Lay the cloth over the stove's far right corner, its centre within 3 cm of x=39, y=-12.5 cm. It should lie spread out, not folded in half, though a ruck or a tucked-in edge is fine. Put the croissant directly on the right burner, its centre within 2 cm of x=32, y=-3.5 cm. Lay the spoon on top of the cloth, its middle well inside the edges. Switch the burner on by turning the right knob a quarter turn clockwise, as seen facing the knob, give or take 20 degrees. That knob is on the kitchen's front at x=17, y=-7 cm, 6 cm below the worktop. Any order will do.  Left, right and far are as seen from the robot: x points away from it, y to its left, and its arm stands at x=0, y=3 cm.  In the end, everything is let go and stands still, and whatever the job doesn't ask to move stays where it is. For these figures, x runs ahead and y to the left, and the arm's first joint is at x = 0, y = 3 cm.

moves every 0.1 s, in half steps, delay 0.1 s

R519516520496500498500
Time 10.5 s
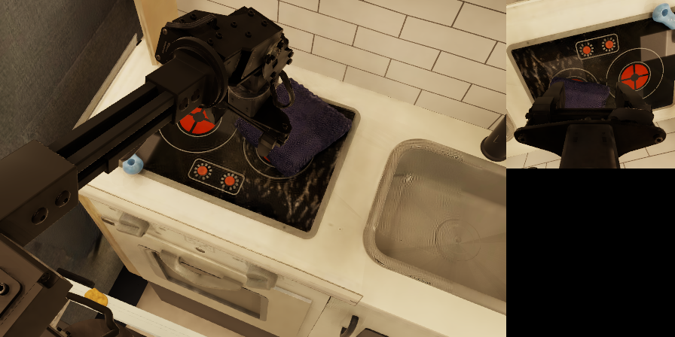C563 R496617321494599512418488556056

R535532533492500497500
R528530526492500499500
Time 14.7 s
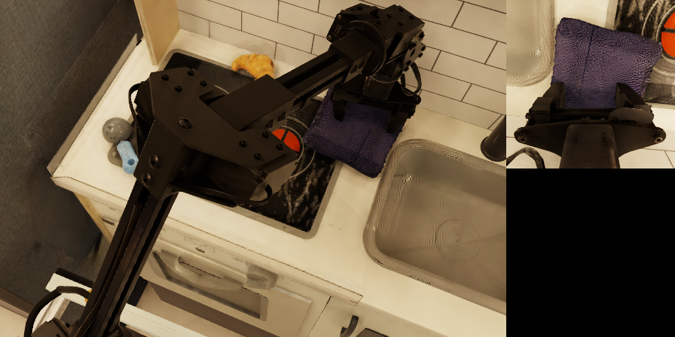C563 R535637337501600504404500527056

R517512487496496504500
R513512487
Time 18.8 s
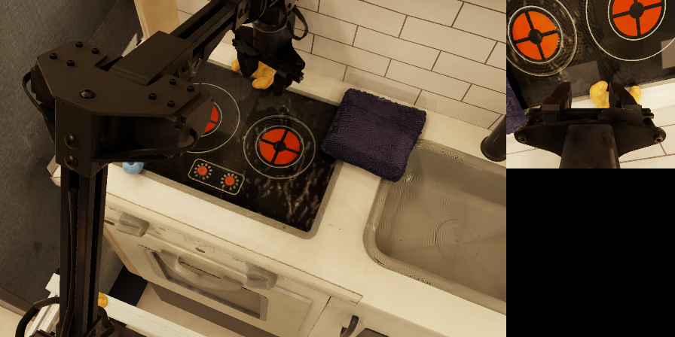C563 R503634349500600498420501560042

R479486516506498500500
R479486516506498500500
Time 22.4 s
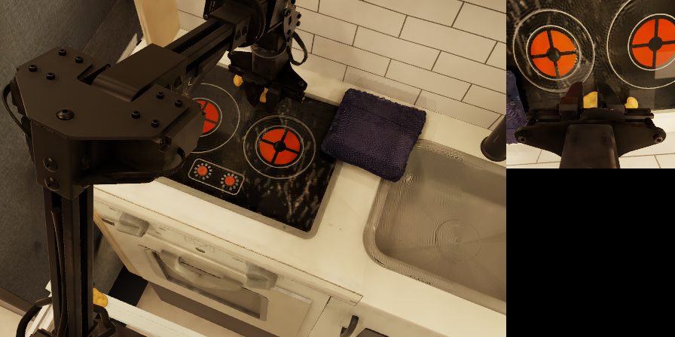C563 R504635340499600499413500550017

R525486444504490498490
R527486432502490498490
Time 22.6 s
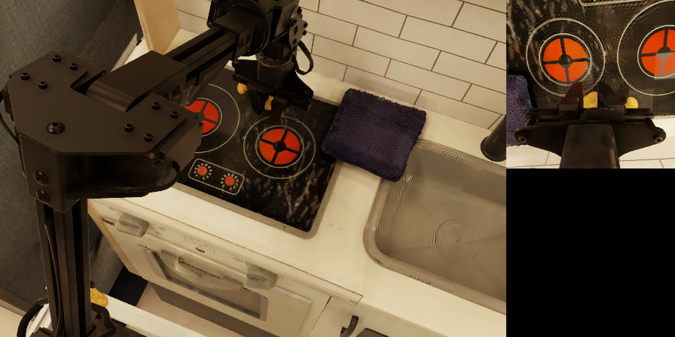C563 R504635335499600498410500544016

R527484458504498496490
R523492466504498496490
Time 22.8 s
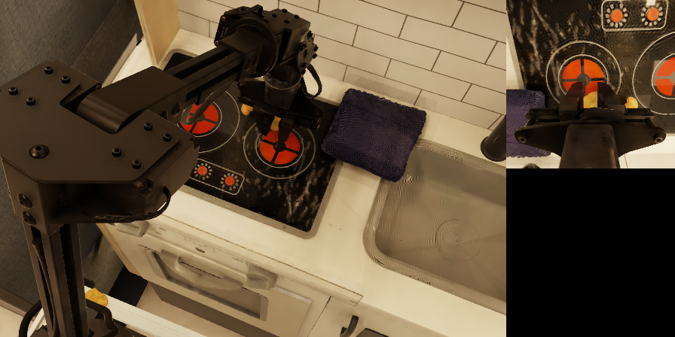C563 R507634329499600498410500543016

R521498462504492498490
R519500459502492498490
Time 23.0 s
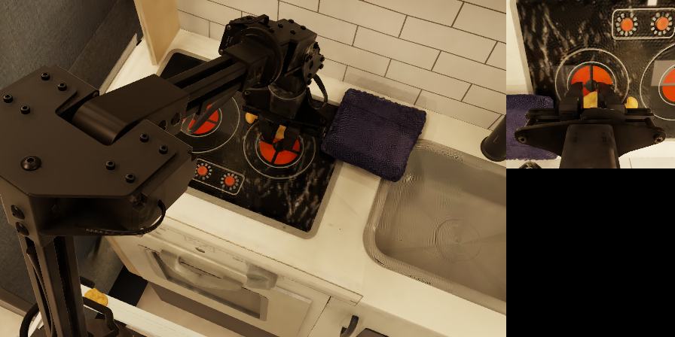C563 R508636326498600497408499538016

R521498466
R516494481504498496490
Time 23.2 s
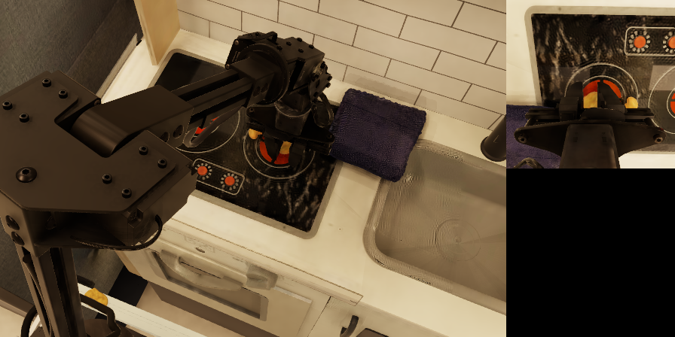C563 R509637322498600497407499537016

R511500493
R508506497
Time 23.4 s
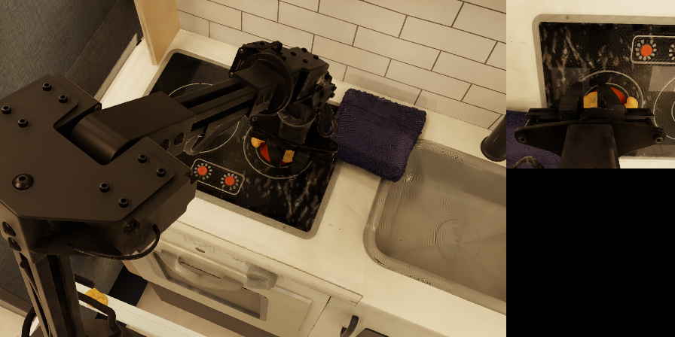C563 R510637321499600498407499537016

R508506497
R508506499
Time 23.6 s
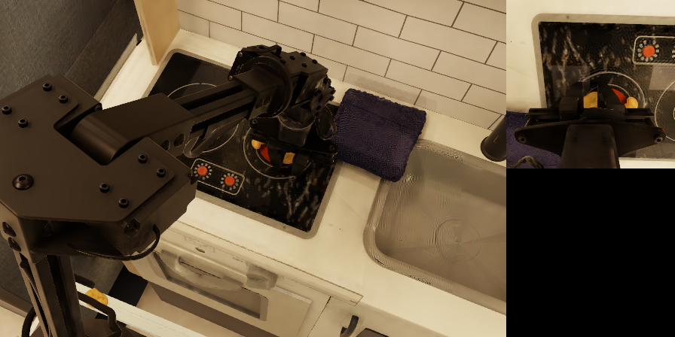C563 R510638321499600499407500536016

R508508497
R508508497
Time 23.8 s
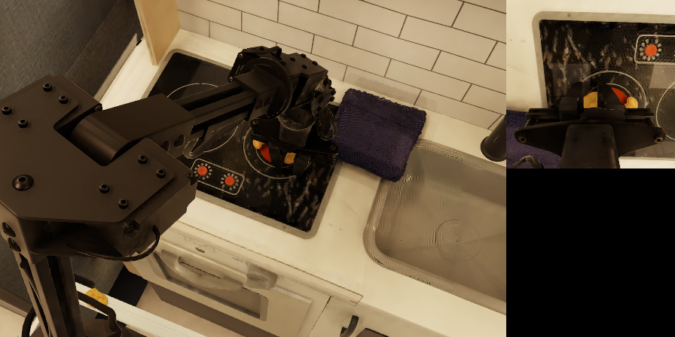C563 R510638322500600500407500536016

R506510496
R504508496500502500514
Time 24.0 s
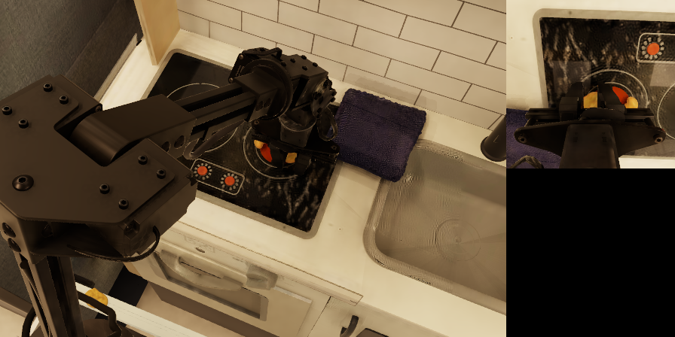C563 R511638322501600502407501536016

R504506494498502500512
R502506494498502500508
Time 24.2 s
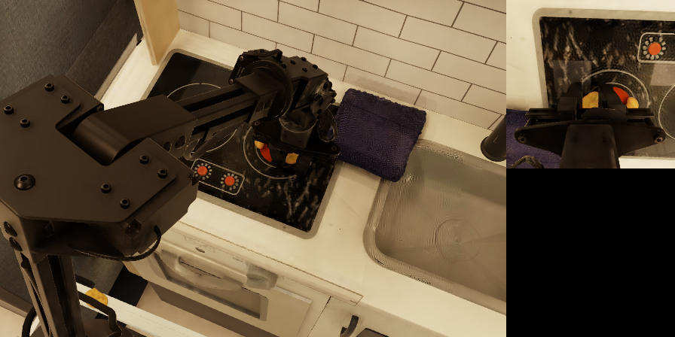C563 R510640321500600500407500536027

R506498496
R506498498
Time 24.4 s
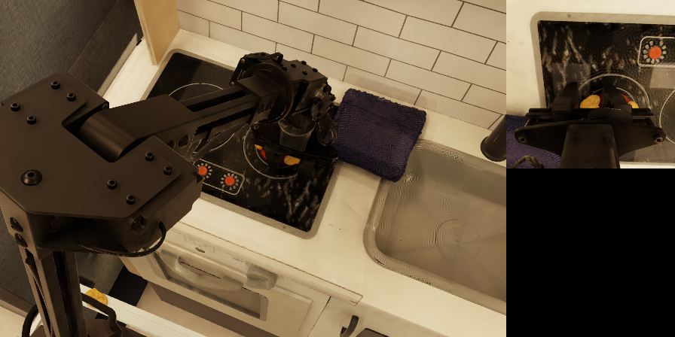C563 R510640321500600500407500536027

R506498498
R504498498
R504498500
R504498498
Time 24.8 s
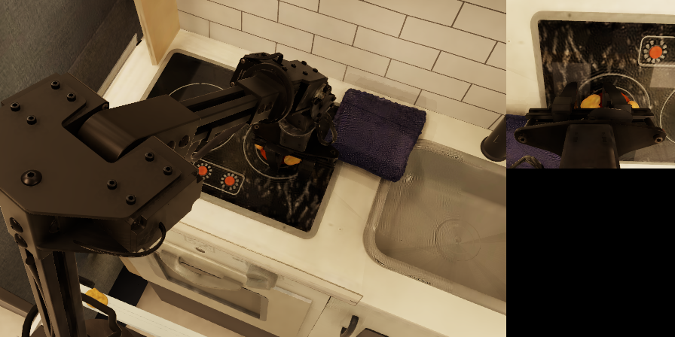C563 R510640321500600500407500536027

hold
hold
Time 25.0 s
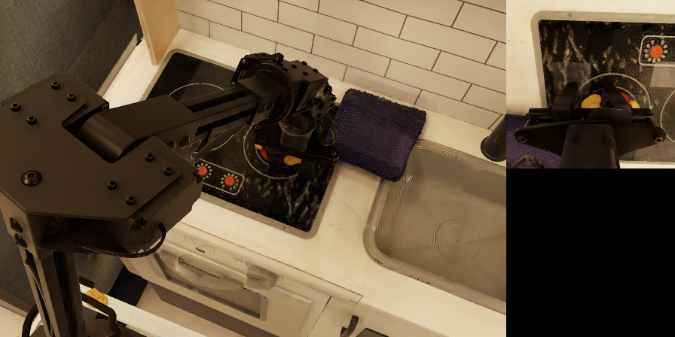C563 R511640321501600501407500537027

hold
hold
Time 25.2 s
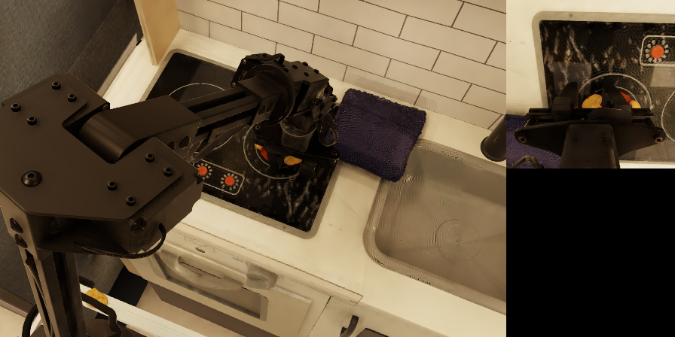C563 R511640321501600501407500537027

R504468506509500493500
R511436513519500485500
R507428513515490489500
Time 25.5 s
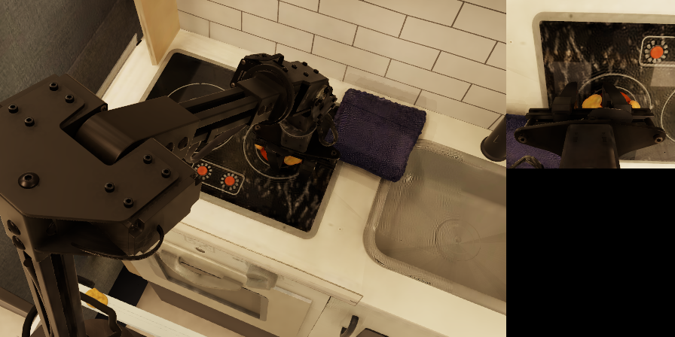C563 R511636321503600504407502537027

R505430514509480493500
R471458510502474498500
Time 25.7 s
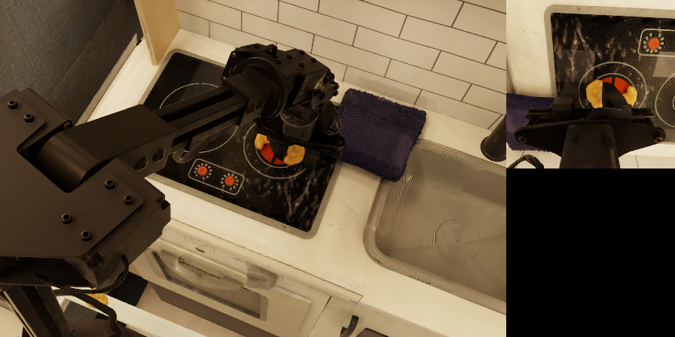C563 R511631321505600506405503531027

R443476513500470498500
R447486512498476500500
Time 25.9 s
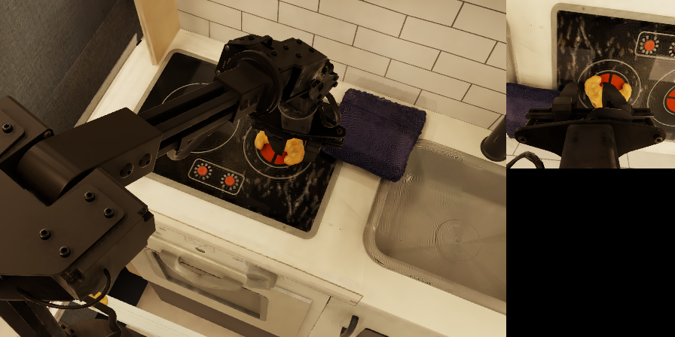C563 R509628323507599509403504524027

R437494509496474502508
R427498508496470502508
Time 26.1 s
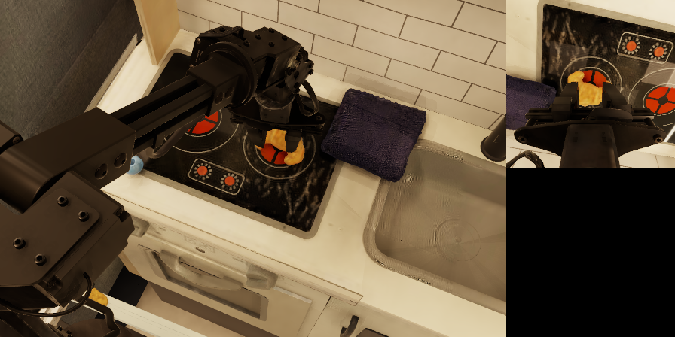C563 R504628323505600508402504517031

R433498507496472502500
R431498509498470500500
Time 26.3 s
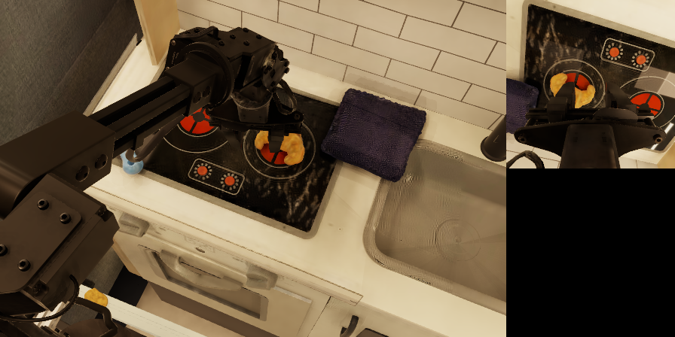C563 R497628324504600507400503508034

R423500508496468502500
R431500507496472502500
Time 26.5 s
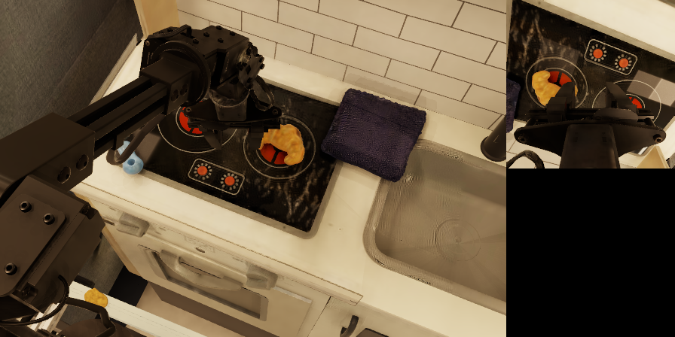C563 R490628324503600506400503499034

R433498507498470500508
R425500504496468500508
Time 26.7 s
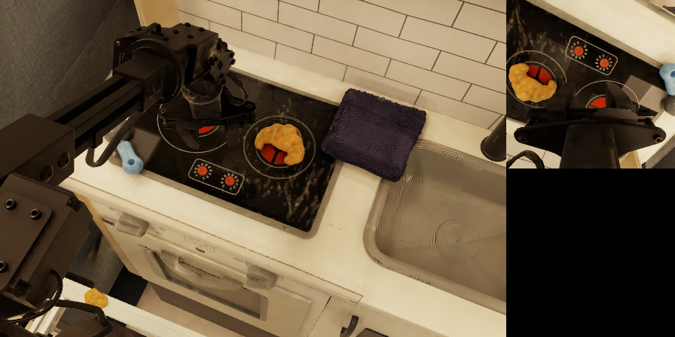C563 R485629325502600505400503491038

R431498505496470500500
R433500505496472502500
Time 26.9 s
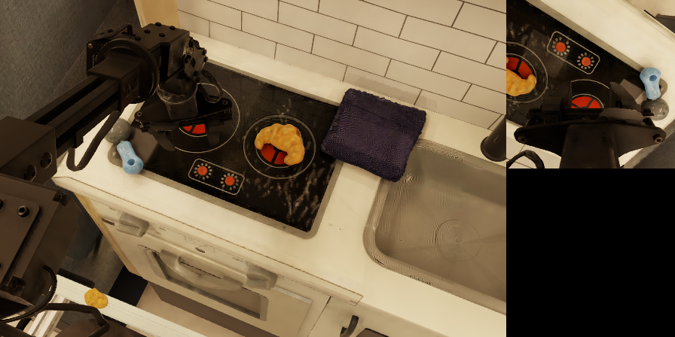C563 R478629325501600505402502481042

R437502505498474502500
R442502503496476500500
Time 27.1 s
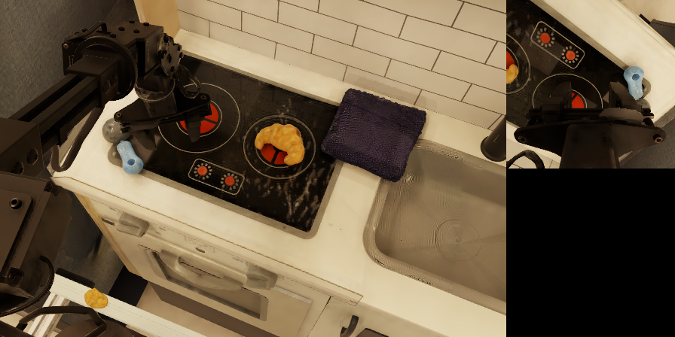C563 R473629326501600504404502474042

R450502502498480500500
R460506503498482502505
